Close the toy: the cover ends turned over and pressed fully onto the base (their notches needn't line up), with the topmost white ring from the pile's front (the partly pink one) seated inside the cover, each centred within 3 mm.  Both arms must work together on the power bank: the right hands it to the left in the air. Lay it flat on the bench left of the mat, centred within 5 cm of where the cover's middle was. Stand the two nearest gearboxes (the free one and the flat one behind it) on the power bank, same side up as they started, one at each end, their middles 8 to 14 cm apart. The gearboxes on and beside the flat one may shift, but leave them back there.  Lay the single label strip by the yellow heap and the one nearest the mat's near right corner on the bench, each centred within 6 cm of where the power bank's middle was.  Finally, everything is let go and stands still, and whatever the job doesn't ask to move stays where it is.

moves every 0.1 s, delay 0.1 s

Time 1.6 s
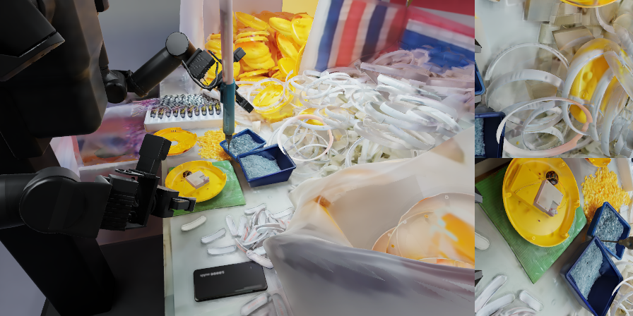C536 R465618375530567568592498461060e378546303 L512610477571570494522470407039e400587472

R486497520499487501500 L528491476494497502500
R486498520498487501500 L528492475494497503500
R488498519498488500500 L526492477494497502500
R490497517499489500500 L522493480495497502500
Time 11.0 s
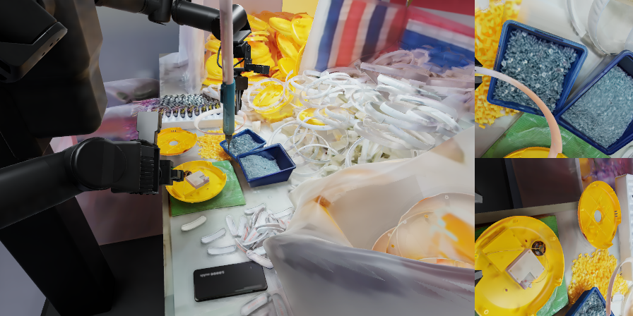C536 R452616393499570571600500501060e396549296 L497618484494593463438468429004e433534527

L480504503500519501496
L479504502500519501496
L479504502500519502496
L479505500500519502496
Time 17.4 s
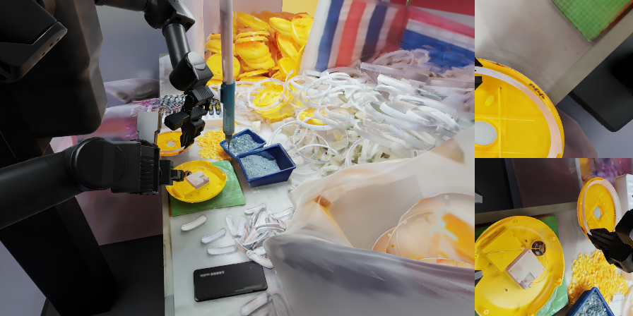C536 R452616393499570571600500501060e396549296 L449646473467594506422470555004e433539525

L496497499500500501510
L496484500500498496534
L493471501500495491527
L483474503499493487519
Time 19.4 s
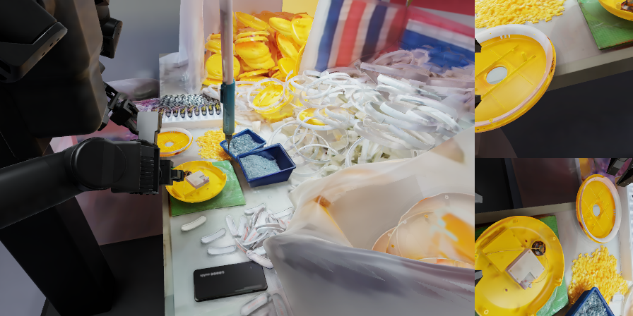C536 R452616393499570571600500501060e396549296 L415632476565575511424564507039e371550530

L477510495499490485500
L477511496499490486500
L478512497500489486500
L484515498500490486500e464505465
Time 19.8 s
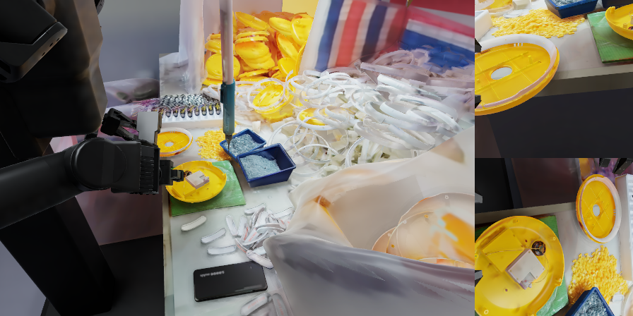C536 R452616393499570571600500501060e396549296 L409635475579558519442581497039e355553520

L489518499500491488500e472507468
L492516502500493491500
L495513501500495493500
L498510501500496494500
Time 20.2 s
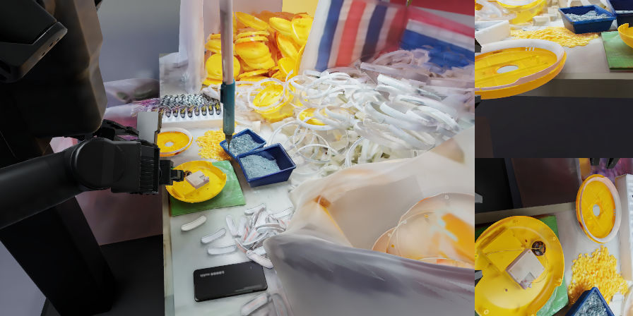C536 R452616393499570571600500501060e396549296 L406640474586543527457590491039e346556510

L498510501500496496500
L499509501500497496500
L499508501500497496500
L499508501500497496500
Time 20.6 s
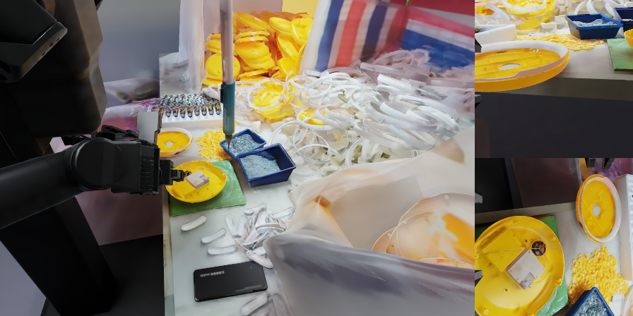C536 R452616393499570571600500501060e396549296 L406643474588537531465593489039e344558505

L500507501500497496500
L499505500
L500502501
hold
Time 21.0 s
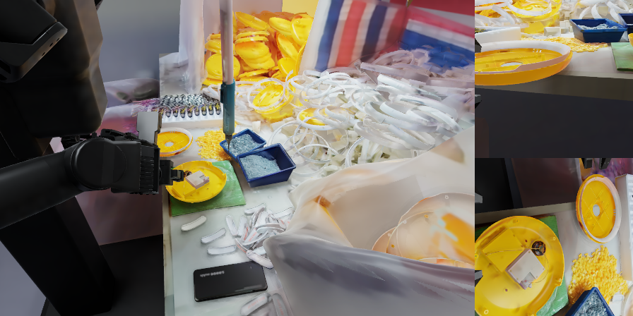C536 R452616393499570571600500501060e396549296 L405645474588533533469594488039e344560502

hold
L513507507500502500500
L523511511500504500500
L526509514501505500500
L521507510501503500500
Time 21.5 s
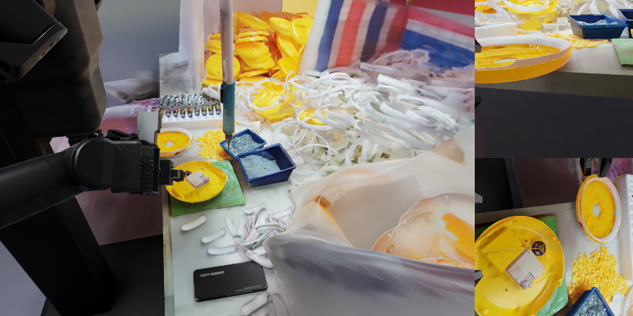C536 R452616393499570571600500501060e396549296 L411648477589534530468594489039e347561504

L517505507
L514505505
L512504504
L509503503
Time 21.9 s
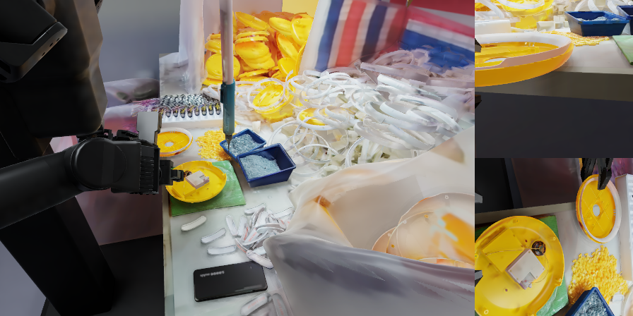C536 R452616393499570571600500501060e396549296 L417650480589534529468594490039e350563506

L506502502
L505502502
L506503502
L507503502
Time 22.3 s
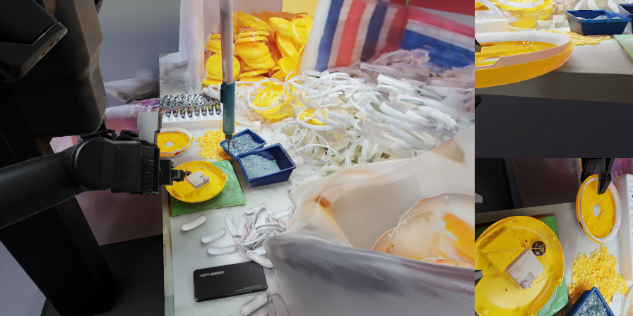C536 R452616393499570571600500501060e396549296 L419651480590534529468594490039e351563506

L507503502
L505502501
L502501500
hold
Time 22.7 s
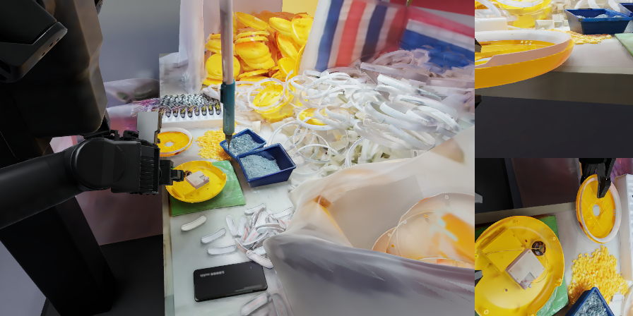C536 R452616393499570571600500501060e396550296 L422652481590534529468594490039e352564506

hold
hold
R507500505499500500460 L500502500500500500460
R514499510498501500460 L501503501500500500460
R518497515498501499460 L501502501500500500472
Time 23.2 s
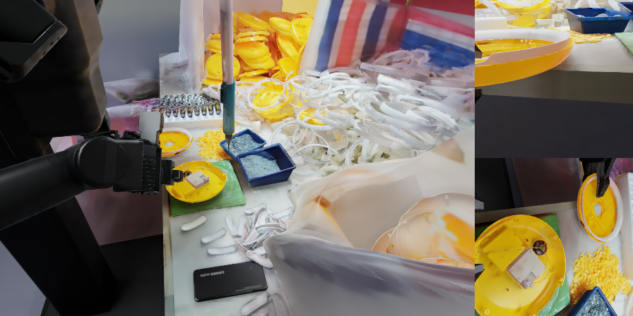C536 R454617393499572570600501501039e398551296 L422652481590534529468594490023e352564506

R518497516499501499470 L500502500500500500484
R519497516499501499481 L499501500500500500483
R519497515499501499494 L499501500500500500483
R519497515
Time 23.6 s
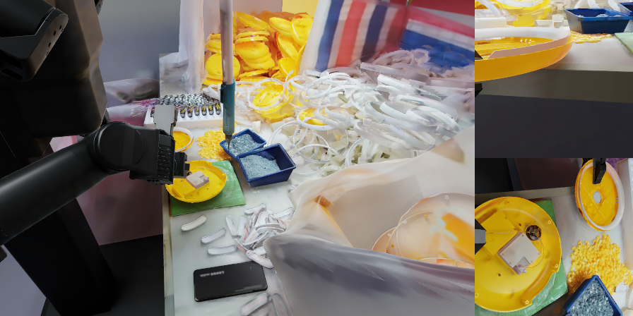C536 R461616399500574568600501499000e405559300 L422652481590533529468594490018e353565506

R519498514499501500500
R513499509 L502492500498502499490
R506498505 L504485500497503498490
L505483501497503497490
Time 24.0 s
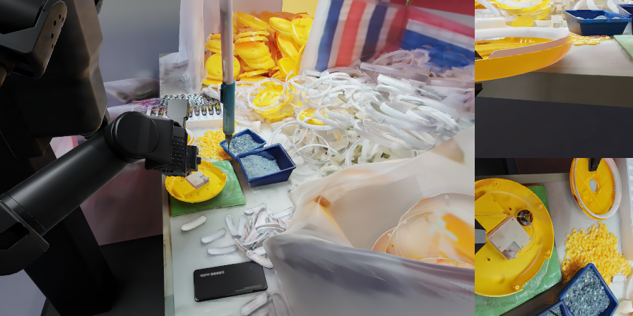C536 R466616403501574567600500498000e411564304 L423651481590533527469594489018e353564507

L502489500498502498490
L502491501499502498490
L503490500499502498490
L503489500499502498490
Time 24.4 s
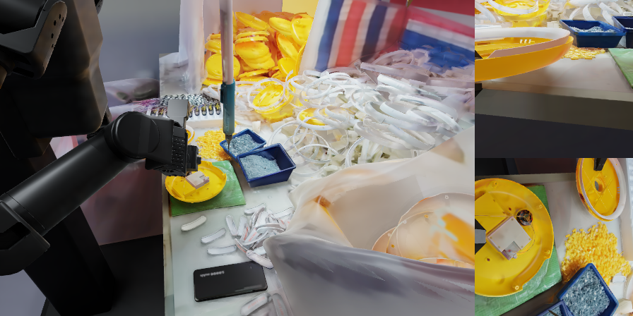C536 R466616403501574567600500498000e411564304 L424647481592532524471595487018e353561511

L502491500499502498490
L502492500499502498490
L502492500
L502491500499502499490
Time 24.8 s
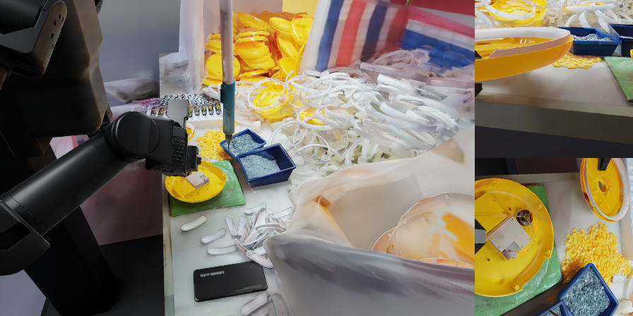C536 R466616403501574567600500498000e411564304 L425644481593530521472595486018e353559513

L502493500
L501496500
L500497499
L500498500
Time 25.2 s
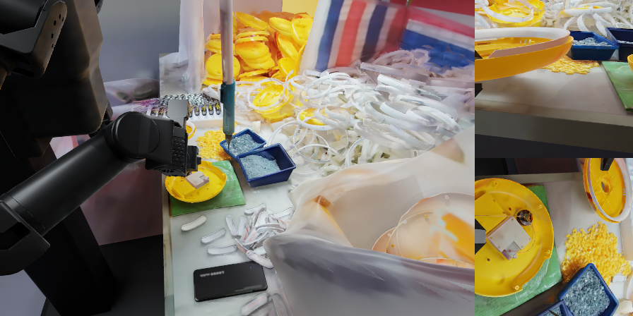C536 R466616403501574567600500498000e411564304 L425642481593530520472595486018e353558515

L500498500
hold
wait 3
L504489494494505499490
L508478489488509499490
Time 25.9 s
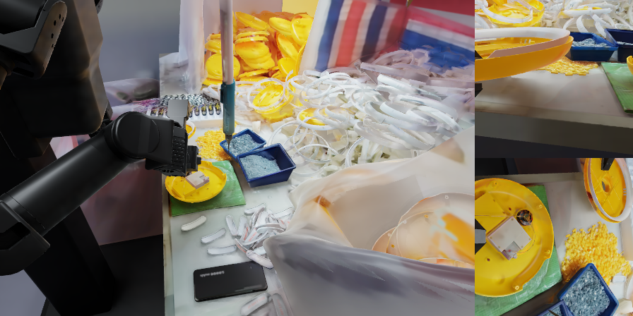C536 R466616403501574567600500498000e411564304 L425641481594530518473595484018e354557516

L509473488486511499490
L509473488487511500490
L509474488487511500490
L511473488487511499490
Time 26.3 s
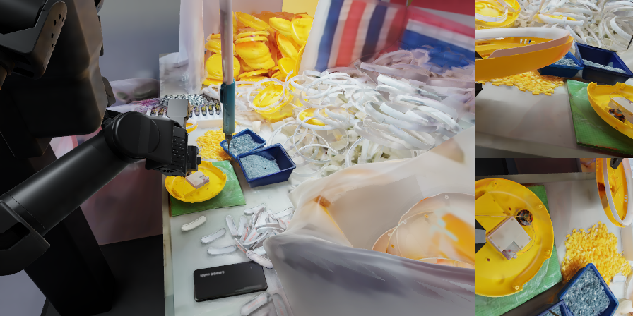C536 R466616403501574567600500498000e411564304 L429631475595531498470591471018e358548526

L511473489487511499490
L511473489487511499490
L511473489487511499490
L512472489487511499490
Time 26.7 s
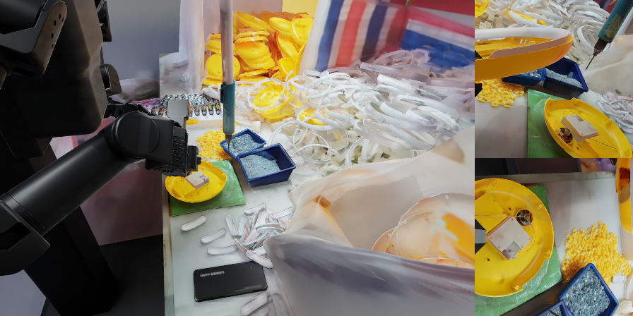C536 R466616403501574567600500498000e411564304 L432620469593528477465584458018e364538534

L513472489487511499490
L513472489487511499490
L509484495474502507490
L505495501462493515490
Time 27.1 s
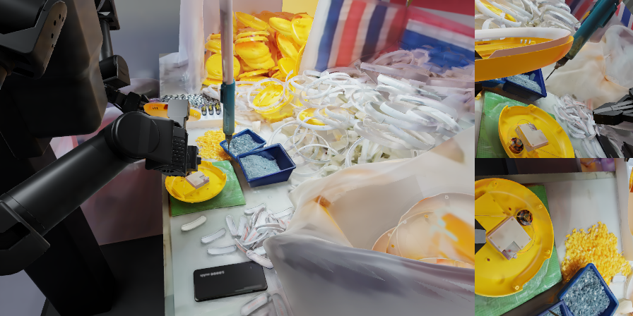C536 R466616403501574567600500498000e411564304 L435609463588522459457571444018e370532538

L503501504458490519490
L503501502457489519490
L502502501458489519490
L500502500457489519490
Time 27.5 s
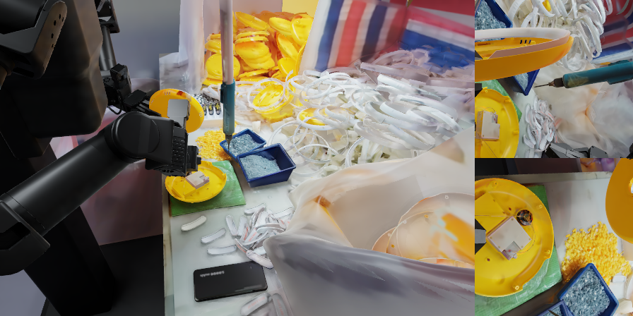C536 R466616403501574567600500498000e411564304 L436608464588521458455512412017e368536536

L500501500457490519490
L499501499457490519490
L499500499457489519490e490503494
L499498497456489519490e493498498
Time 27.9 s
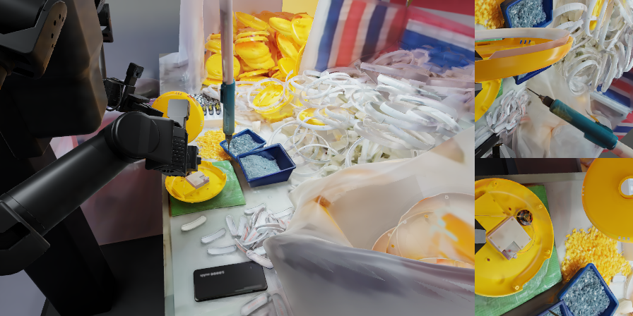C536 R466616403501574567600500498000e411564304 L437609465588521458475446420017e365542533

L505499484467493512490
L512501472478497505490
L519501469482498501490
L521501469483498500490
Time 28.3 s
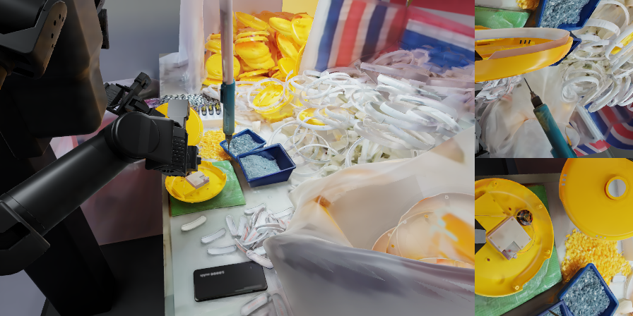C536 R466616403501574567600500498000e411564304 L439611458588518457492415448017e363545530

L521502469483497501490
L520503470482497501490
L520503470482498501490
L520504470483498501490
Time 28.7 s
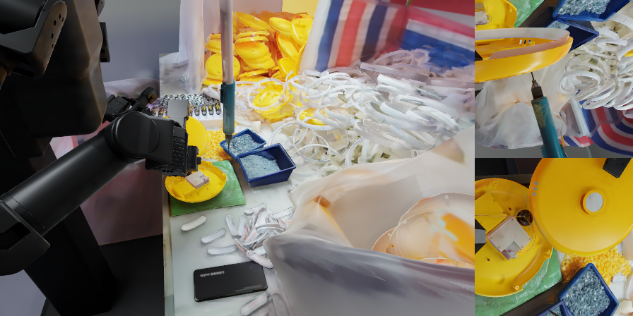C536 R466616403501574567600500498000e411564304 L446612446589510456497404471017e362556522

L522506470486499500490e500527473
L522508471488500500490e502525473
L521508478490500501490
L513505487495500500490
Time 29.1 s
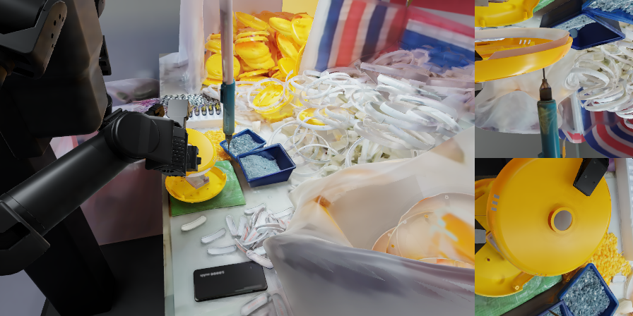C536 R466616403501574567600500498000e411564304 L453615434589504455499400490017e363566513

L513504491497501499490
L512506489497501500490
L512505489497501499490
L510504491497501499490
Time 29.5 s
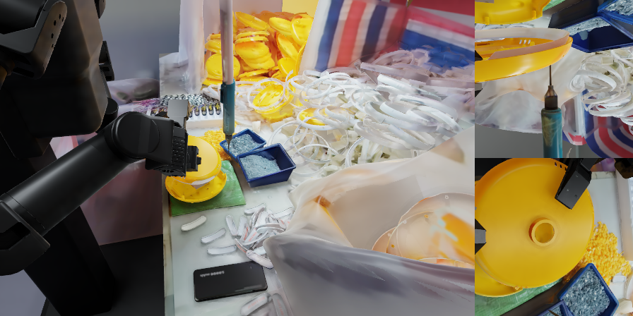C536 R466616403501574567600500498000e411564304 L457618429589502453500400495017e365570509

L509504493
L507502494498501500490
L506502494
L506502495
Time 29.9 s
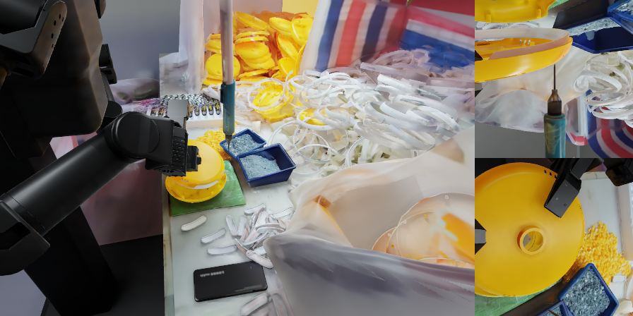C536 R466616403501574567600500498000e411564304 L459619426588501452500400498017e367572507

L506502495498500500490
L506503495
L504501497
L503500499
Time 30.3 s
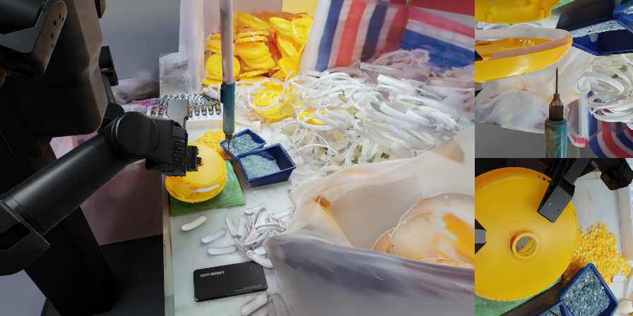C536 R466616403501574567600500498000e411564304 L461620424588500452500400500017e368574505

hold
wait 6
L500505498
L500511497
L501512497
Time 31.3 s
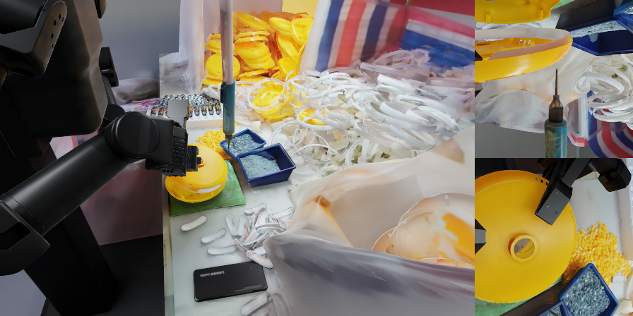C536 R466616403501574567600500498000e411564304 L461622424588500452500400500017e369574504

L501510498
L500505499500501500514
L500502500500501500513
L500500501500500500512
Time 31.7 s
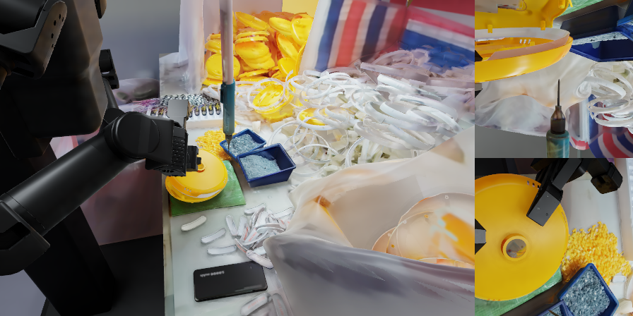C536 R466616403501574567600500498000e411564304 L461625423587500451500400500022e370576502

hold
hold
hold
hold
L501505500503500505500
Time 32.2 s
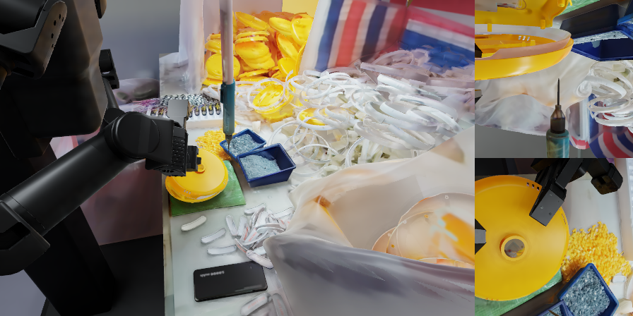C536 R466616403501574567600500498000e411564304 L461624423587499451500400500030e370576503

L501508499505500508500
L501505498504500508500
L501502498502500504500
L501502499502500504500
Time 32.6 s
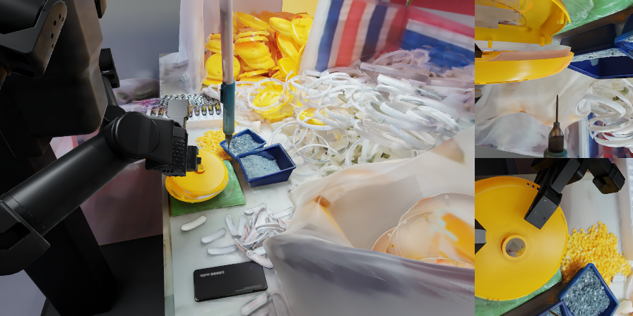C536 R466616403501574567600500498000e411564304 L462628423587511452510401495030e370575504

L501505499504500506500
L502505498504501507500
L502504498503501506500
L502500499502500503500
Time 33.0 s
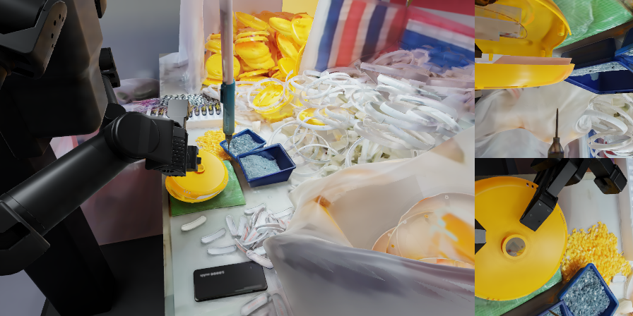C536 R466616403501574567600500498000e411564304 L462631423585521453519402490030e370575504

hold
hold
hold
hold
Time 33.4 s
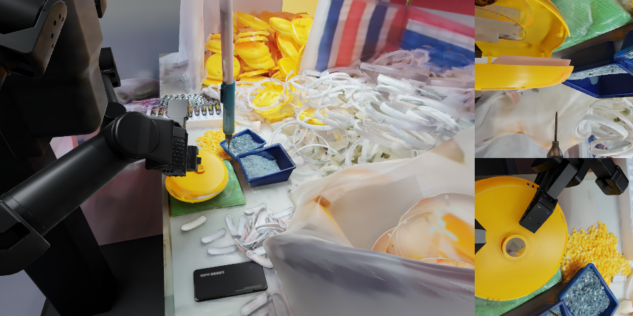C536 R466616403501574567600500498000e411564304 L463630423585524453520403488030e370574505

L490497504
L480496509
L473497512499500500500
L472496511
L482501507500500500483
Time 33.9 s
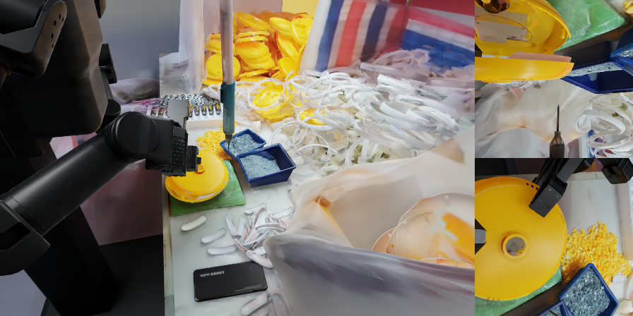C536 R466616403501574567600500498000e411564304 L456628426585522453519402489030e367571508

L491506503500501500483
L497505501500500500488
L499503501
L498508502498500497500
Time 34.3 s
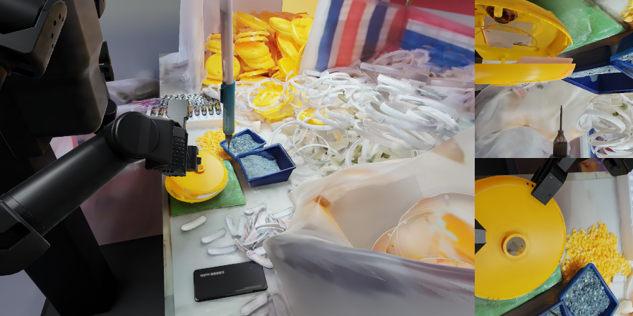C536 R466616403501574567600500498000e411564304 L452629427585521452518402489018e365570509

L497514502496500493500
R501506508 L497519502496500492506
R501511517 L498519502496500492500
R501513522 L500512502500499500514
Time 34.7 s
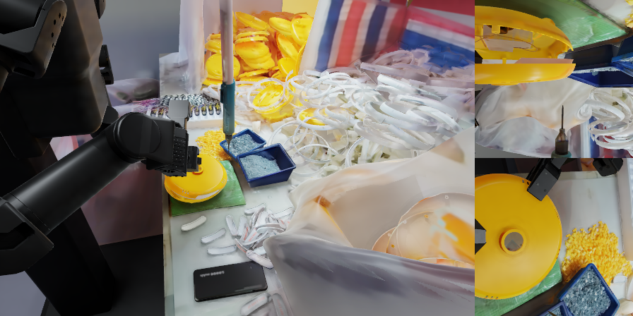C536 R466617405501574567600501498000e411566305 L451633428587509451508400496018e365572506

R502513522 L502505501505499508511
R502514518 L496497503504500508507
R501515515 L489499506503500506500
R501515511 L484500508503500506500e487488508
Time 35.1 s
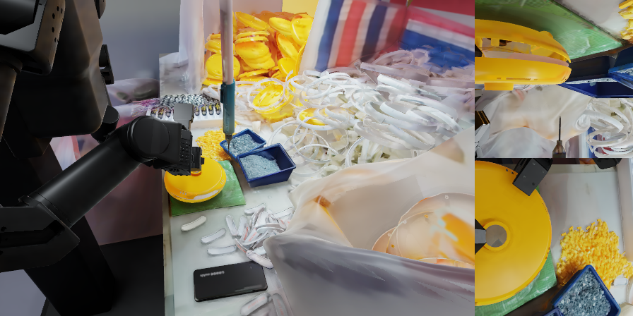C536 R467623412501574567600501498000e414571311 L451635429586518452516402491028e365571507

R500514507 L484497507502500504500e487488508
R501509504 L489498506501500503500
R500506502 L491498505
R501504502 L492496505
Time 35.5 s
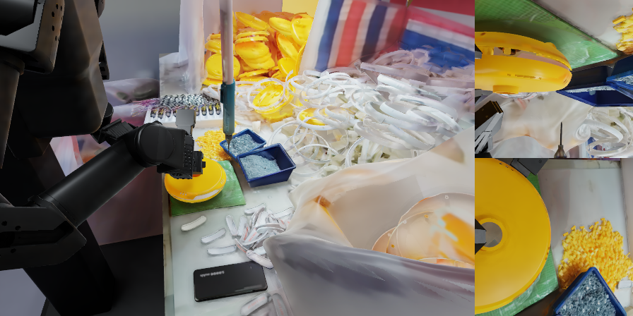C536 R467628415501574567600501498000e415573314 L446634431585524453521403489028e362568510

R500505501 L492497505
R500504502 L493497504
R500504501 L494497503
R500503501 L494497503
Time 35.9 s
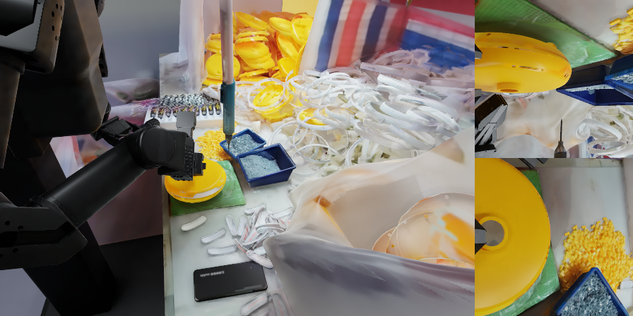C536 R467630415501574567600501498000e415573314 L443633433585524453521403489028e361566512

R501503501 L495497503
R500503501 L495498503
L497499501
hold
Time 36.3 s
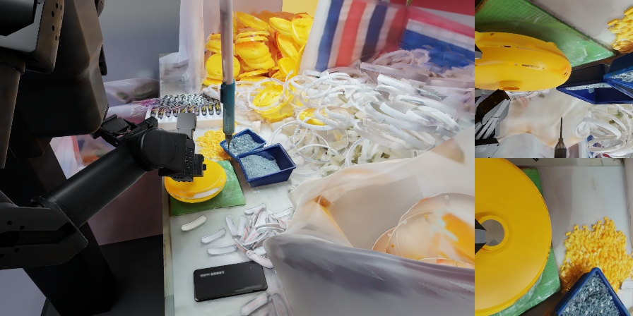C536 R467631415501574567600501498000e415573315 L441632434585524453521403489028e360564513

hold
hold
hold
hold
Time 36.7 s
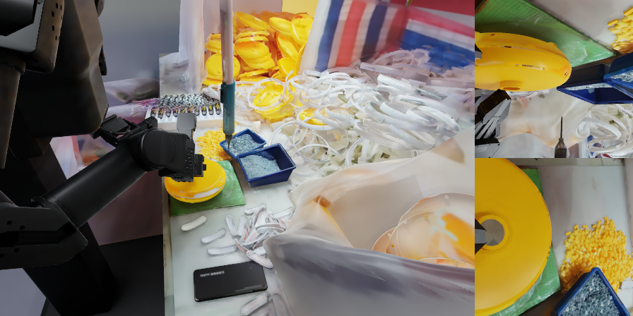C536 R467631415501574567600500498000e415573315 L441632434585524453521403488028e360564513

hold
hold
hold
hold
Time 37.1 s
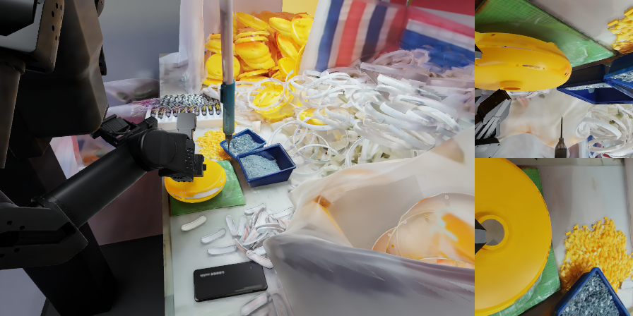C536 R467631415501574567600500498000e415573315 L441632434585524453521403488028e360564513

hold
hold
hold
hold
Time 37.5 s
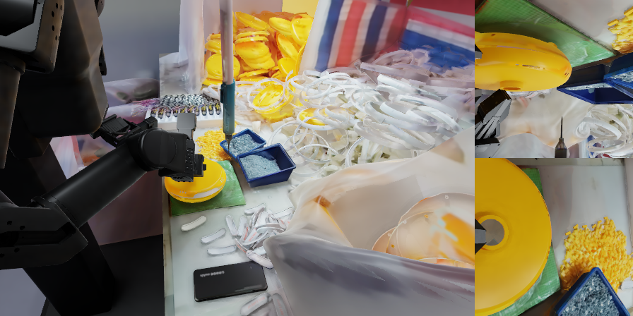C536 R467631415501574567600500498000e415573315 L441632434585524453521403488028e360564513

hold
hold
hold
hold
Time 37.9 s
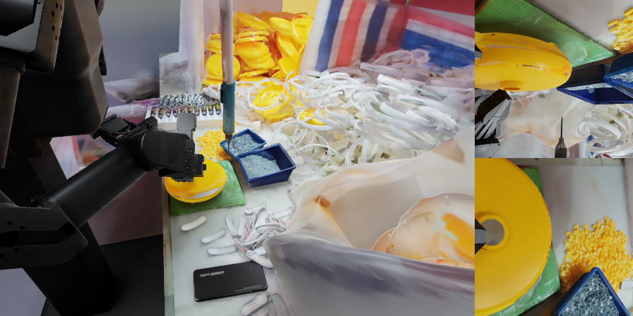C536 R467631415501574567600500498000e415573315 L441632434585524453521403488028e360564513

hold
hold
hold
hold
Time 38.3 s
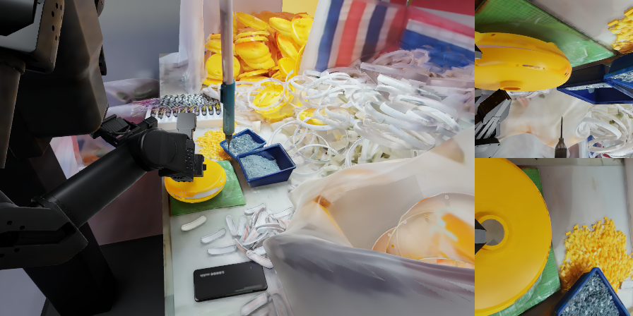C536 R467631415501574567600500498000e415573315 L441632434585524453521403488028e360564513

hold
hold
hold
hold
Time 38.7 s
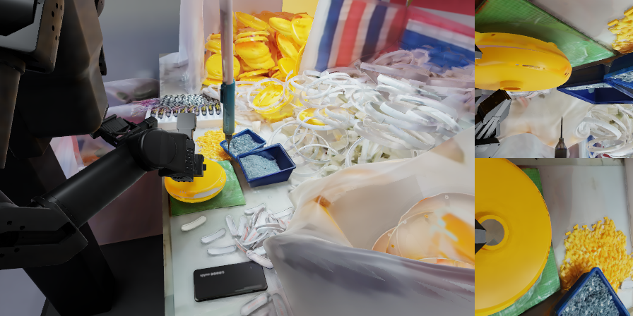C536 R467631415501574567600500498000e415573315 L441632434585524453521403488028e360564513

hold
hold
hold
hold
